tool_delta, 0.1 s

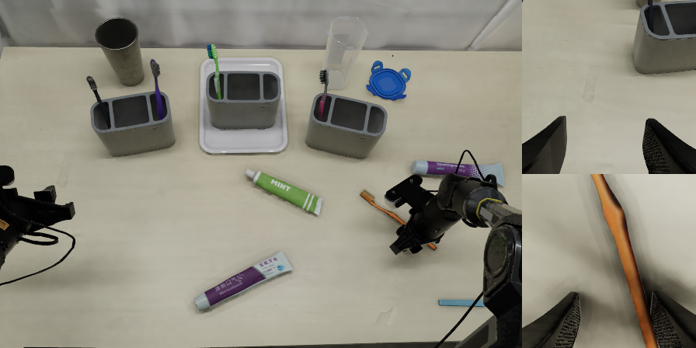R 349 866 271, -1 100 -2, 84 2 55, 49. L -333 683 276, -6 69 72, 100 0 9, 50. Camera 879, 4 90 42, 100 -5 0

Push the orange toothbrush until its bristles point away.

R498458498499502521501 L499500502500499500501
